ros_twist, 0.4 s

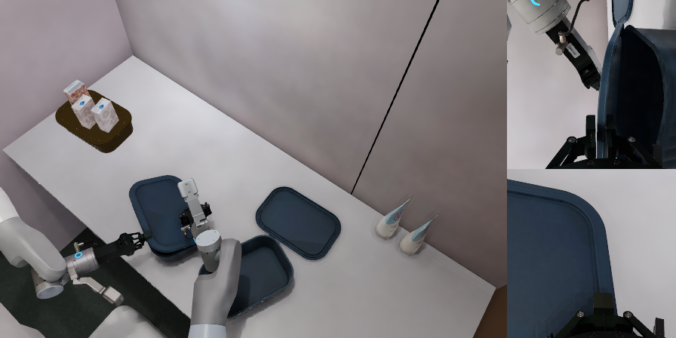R 561 -33 85, 42 71 -57, 86 -50 0, 0. L 409 -14 122, 90 -43 -12, -11 4 -99, 8. Camera 247 -481 1120, 43 31 -85, 59 -81 0

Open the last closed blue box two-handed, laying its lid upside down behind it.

right_twist: {linear: {x: 0.046, y: -0.124, z: 0.106}, angular: {x: 0.11, y: -0.09, z: -0.23}}
right_gripper: {position: 0.013}
left_twist: {linear: {x: 0.012, y: 0.005, z: 0.052}, angular: {x: -0.06, y: -0.19, z: 0.00}}
left_gripper: {position: 0.000}
